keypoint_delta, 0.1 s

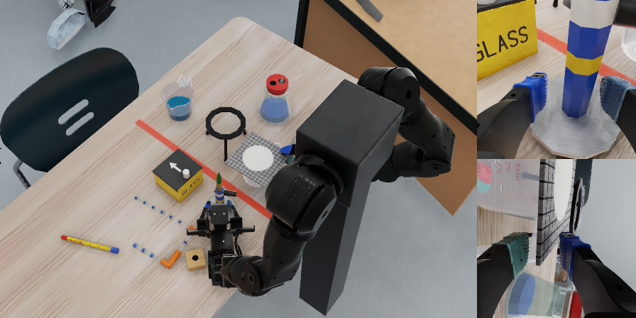R 130 1114 768, -91 25 33, -24 -97 8, 26. L -42 1172 652, -6 21 98, 100 -1 6, 43. Camera 1206, 1 83 56, 100 -1 0

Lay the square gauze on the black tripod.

R500500500499496500501505499 L502501502495498499504498500
